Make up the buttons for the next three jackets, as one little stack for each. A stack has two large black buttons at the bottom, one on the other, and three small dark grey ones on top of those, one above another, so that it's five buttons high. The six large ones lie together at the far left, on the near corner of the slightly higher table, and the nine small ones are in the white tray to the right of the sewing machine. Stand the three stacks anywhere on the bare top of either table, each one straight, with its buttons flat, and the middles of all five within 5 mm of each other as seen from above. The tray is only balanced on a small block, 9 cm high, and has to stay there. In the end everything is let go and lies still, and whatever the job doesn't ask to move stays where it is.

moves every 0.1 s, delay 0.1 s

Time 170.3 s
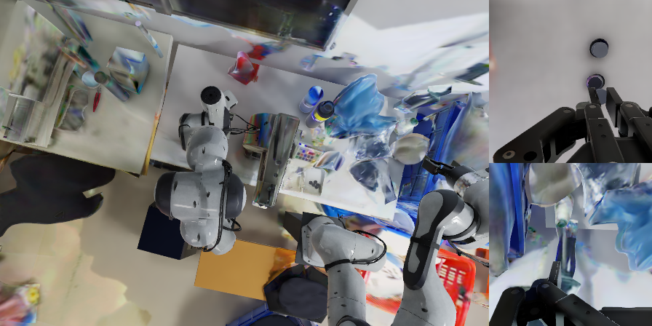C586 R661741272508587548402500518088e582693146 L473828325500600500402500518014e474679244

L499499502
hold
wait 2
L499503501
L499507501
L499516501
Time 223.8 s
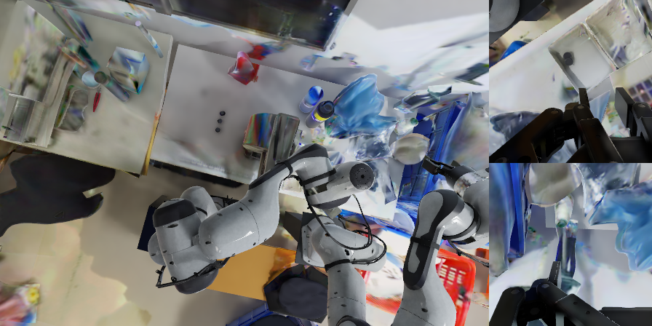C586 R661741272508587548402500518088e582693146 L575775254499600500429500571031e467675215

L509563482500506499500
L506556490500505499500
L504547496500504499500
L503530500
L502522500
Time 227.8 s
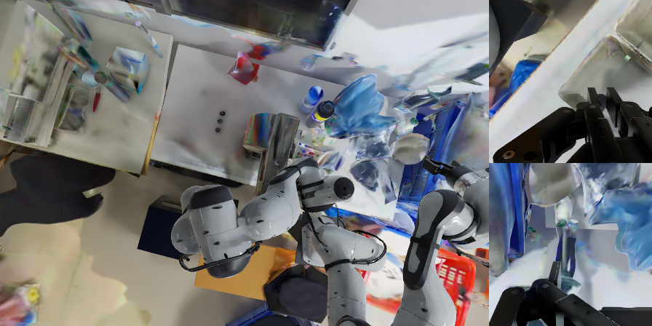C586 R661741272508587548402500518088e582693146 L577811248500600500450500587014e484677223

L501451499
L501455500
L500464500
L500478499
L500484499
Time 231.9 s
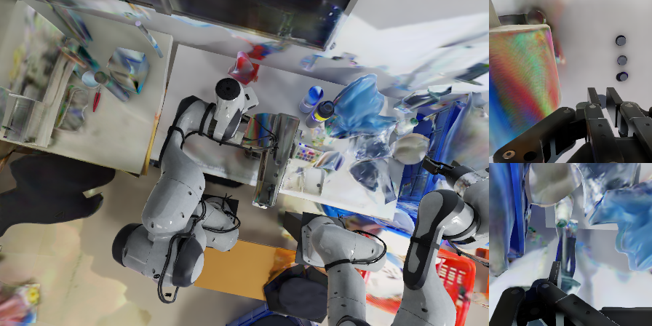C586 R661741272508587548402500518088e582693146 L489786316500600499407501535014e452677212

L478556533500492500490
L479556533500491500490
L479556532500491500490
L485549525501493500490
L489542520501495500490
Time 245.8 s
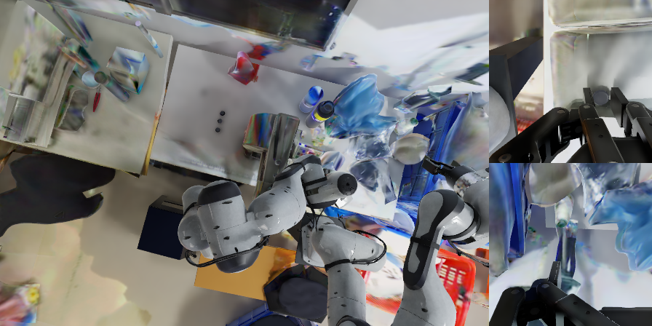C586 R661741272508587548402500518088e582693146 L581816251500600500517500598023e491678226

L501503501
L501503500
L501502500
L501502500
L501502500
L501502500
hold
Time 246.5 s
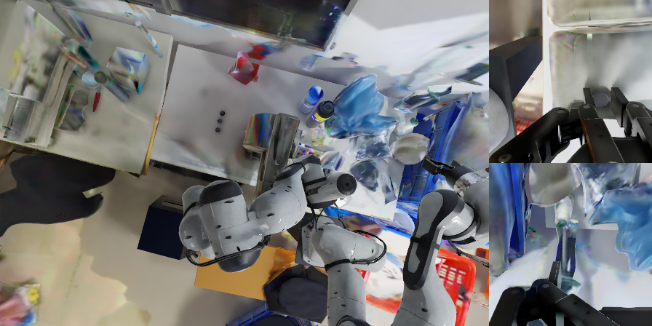C586 R661741272508587548402500518088e582693146 L581817251500600500517500598023e491679226

hold
hold
hold
L500500500500500500478
L500500500500500500478
L500498500500500500481
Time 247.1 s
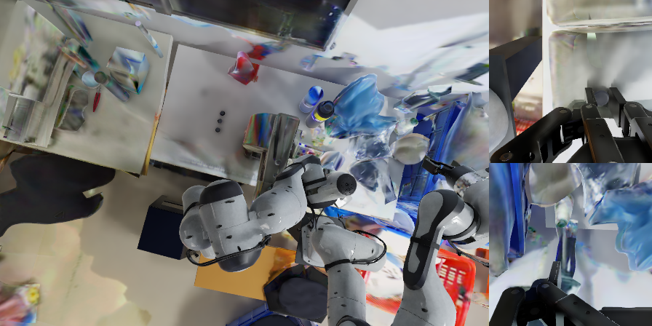C586 R661741272508587548402500518088e582693146 L581817251500600500517500598017e492679226

L500497500500500501487
L500492500500500501487
L499488501500500500487
L499479500
L497474500
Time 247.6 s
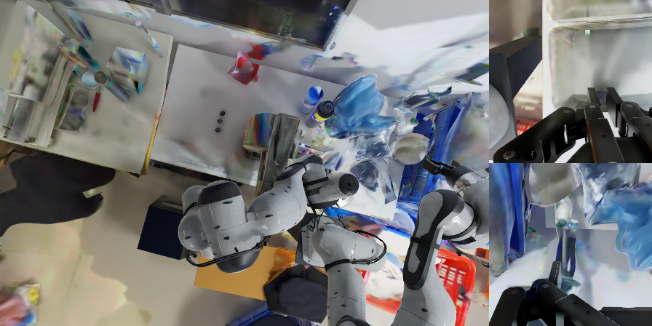C586 R661741272508587548402500518088e582693146 L582814251500600500517500598014e490678225

L498477499
L499484499
L499494499
L499497499
L499499499
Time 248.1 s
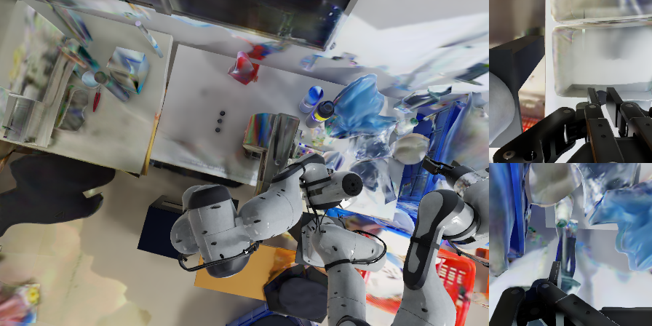C586 R661741272508587548402500518088e582693146 L581806251500600500517500599014e485677223

hold
hold
hold
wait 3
L500492500
L500485500
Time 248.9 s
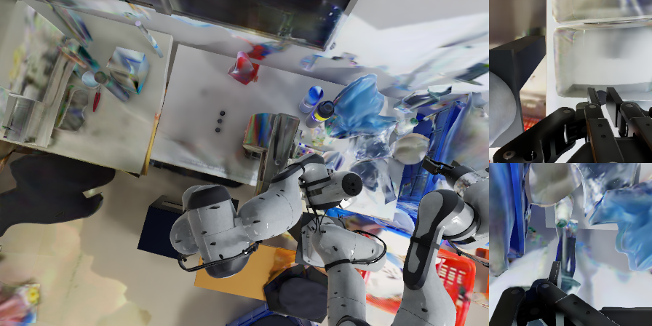C586 R661741272508587548402500518088e582693146 L581805251500600500517500598014e484676223

L499470502500497500490
L498462503500494501490
L495448509500490501490
L493441514500487501490
L489439522500486500490
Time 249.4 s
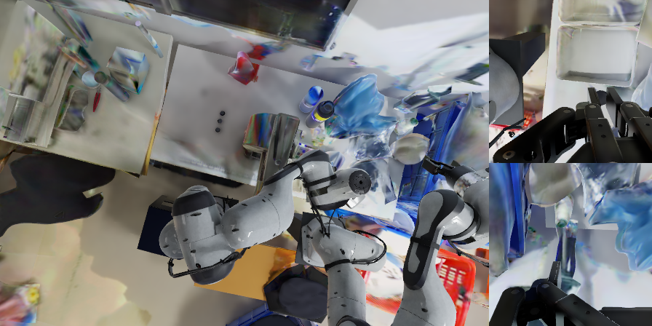C586 R661741272508587548402500518088e582693146 L580786253500600500506500600014e475675220

L487443525500486500490
L480450529500486500490
L474453530500486501490
L461464532500486501490
L453472532500486501490
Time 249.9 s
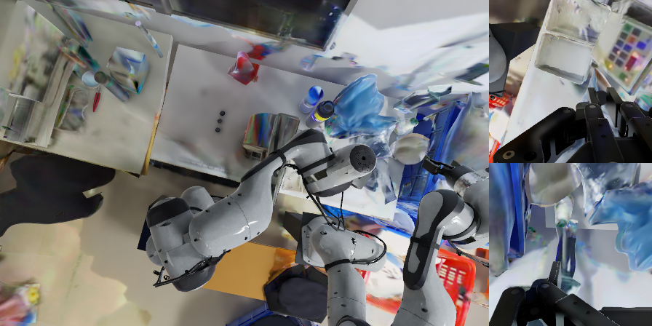C586 R661741272508587548402500518088e582693146 L570759267501600499480501598014e462675215

L446486530501486500490
L444492529501486500490
L442498526501486501490
L442500527500486501490
L442501527501486500490
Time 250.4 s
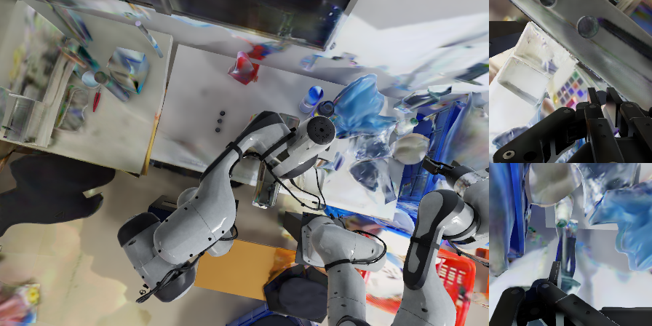C586 R661741272508587548402500518088e582693146 L541752282500600499455501589014e448678207

L442502526501486500490
L442506527501486500490
L444510529500486501490
L449521532500486501490
L453527533501486501490
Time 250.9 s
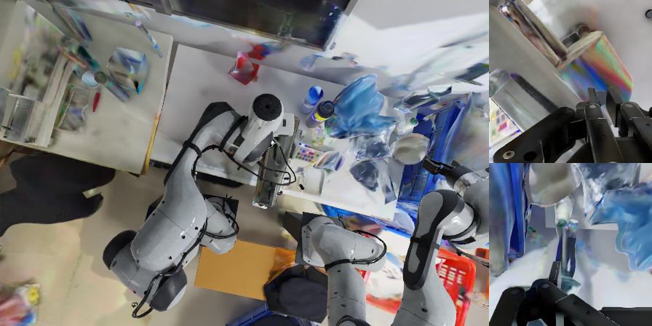C586 R661741272508587548402500518088e582693146 L512755296500600499434501575014e442681199

L460538533501486500490
L464542533501486500490
L471549533501486501490
L476551533501486501490
L479553531500486501490
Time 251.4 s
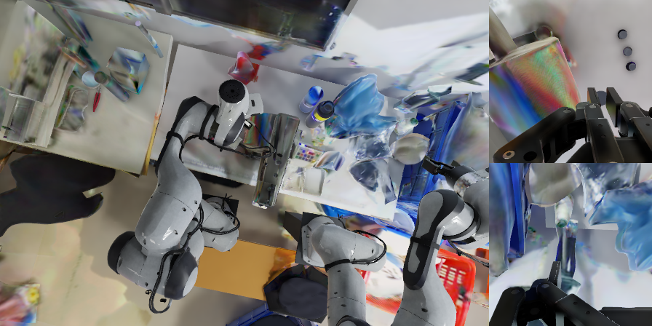C586 R661741272508587548402500518088e582693146 L492776311501600500416501555014e448679205

L478553532500486500490
L478553532501486500490
L479553532501486500490
L480554530500486501490
L480554530500486501490
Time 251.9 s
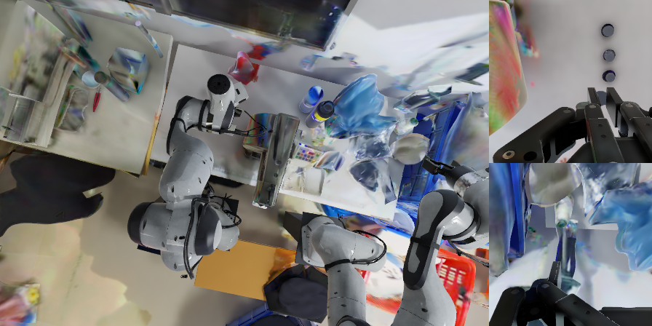C586 R661741272508587548402500518088e582693146 L481804326500600500405501531014e461676227

L484547525500490500490
L488540520501493500490
L494526512501497500490
L497520506
L500510502
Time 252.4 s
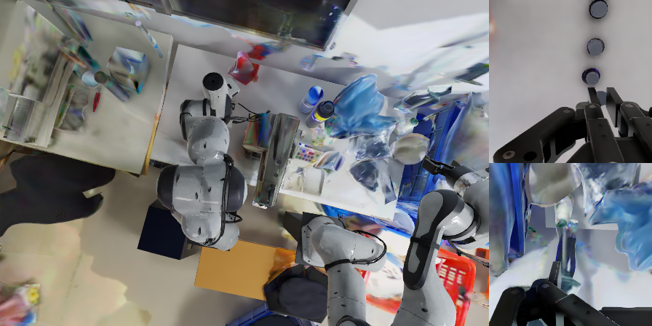C586 R661741272508587548402500518088e582693146 L475824335500600500402500518014e475680248

L499503502
L500499502
hold
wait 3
L499504500
L500508499
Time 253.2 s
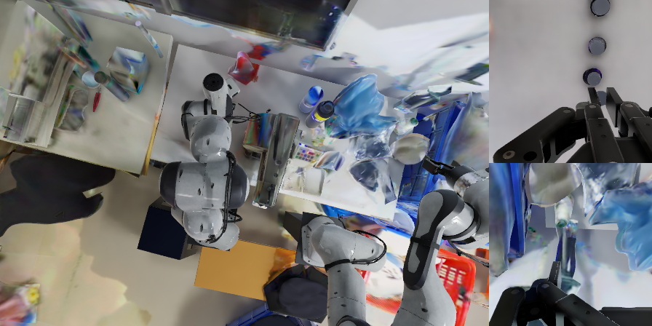C586 R661741272508587548402500518088e582693146 L475826336500600500402500518014e476682250

L500516498
L501522498
L500519499
L500513501
L501508502
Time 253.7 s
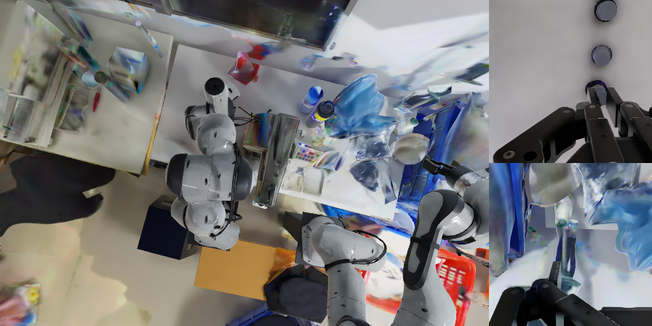C586 R661741272508587548402500518088e582693146 L475833334499600500402499518014e479684255

L500509501
L500509501
L500506501
L500502502
L499502501
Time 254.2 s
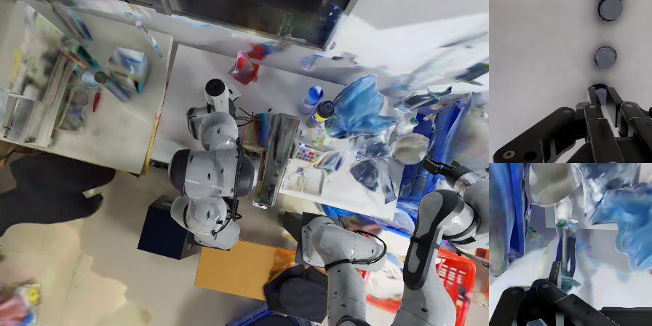C586 R661741272508587548402500518088e582693146 L475836334500600500402500518014e480686257

L500502501
L500502501
hold
hold
hold
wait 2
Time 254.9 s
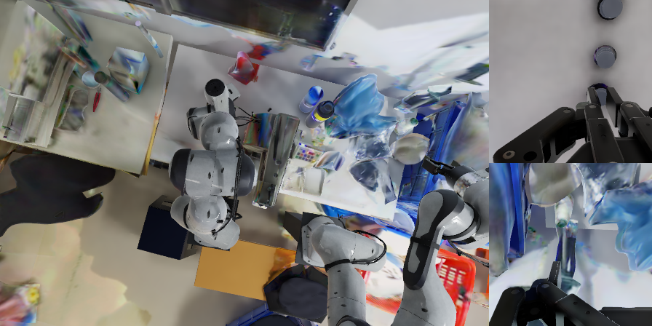C586 R661741272508587548402500518088e582693146 L475837335500600500402500518014e481686258

hold
L500500500500499500522
L500500500500499500522
L500500500500500500521
L500499500500500500512
L500496500
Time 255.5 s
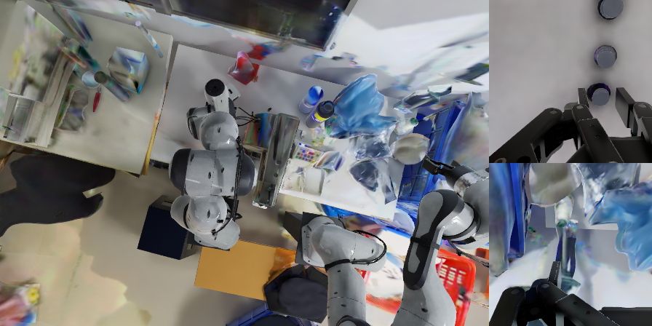C586 R661741272508587548402500518088e582693146 L475837335500600500402500517034e480686258

L500492500
L500488499
L500485498
L499479497
L499472497
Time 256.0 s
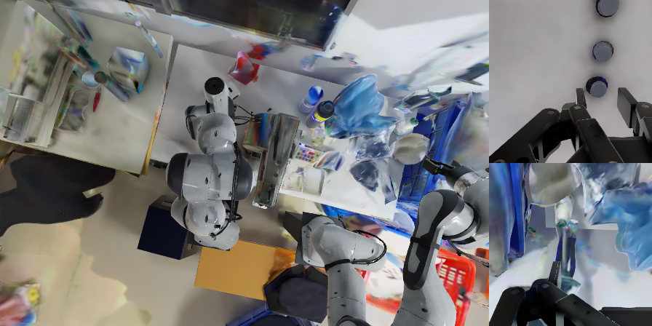C586 R661741272508587548402500518088e582693146 L475832335500600500402500517036e478684254

L498461496
L497455495
L496459494
L497467494
L498480495
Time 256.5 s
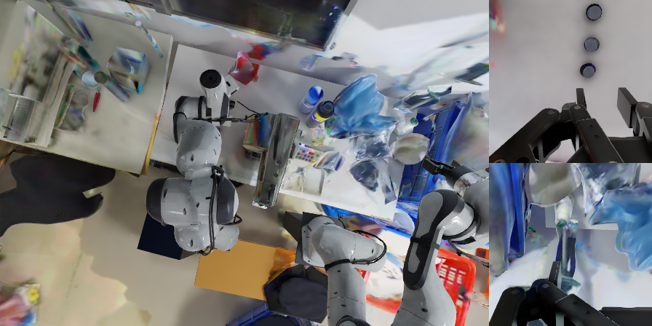C586 R661741272508587548402500518088e582693146 L474813334500600500402500517036e469677240

L499485497
L499493498
L499497499
hold
hold
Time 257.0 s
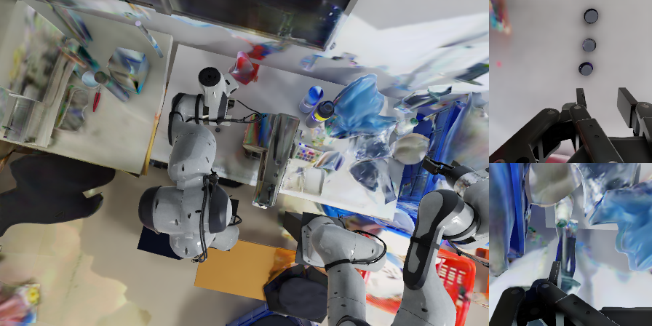C586 R661741272508587548402500518088e582693146 L474808334500600500402500517036e466676235

hold
hold
hold
hold
hold
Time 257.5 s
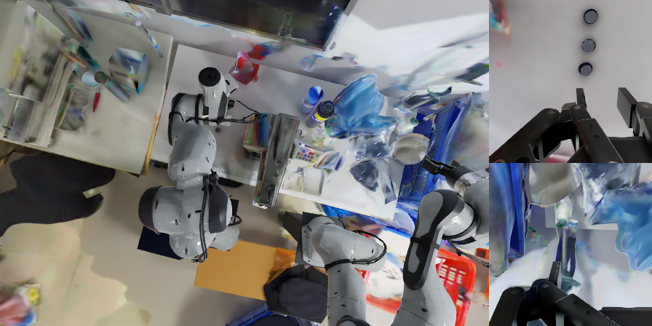C586 R661741272508587548402500518088e582693146 L474808333500600500401500517036e466676235

hold
hold
hold
hold
hold
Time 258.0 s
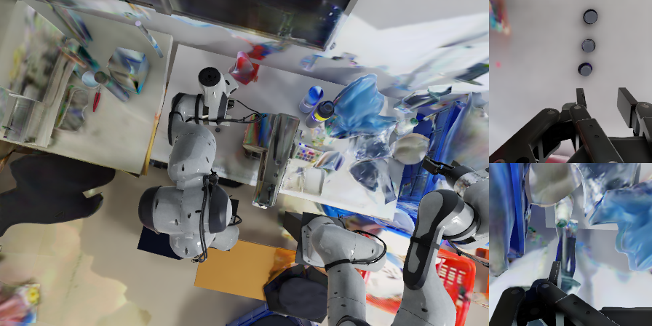C586 R661741272508587548402500518088e582693146 L474808333500600500401500517036e466676235

done
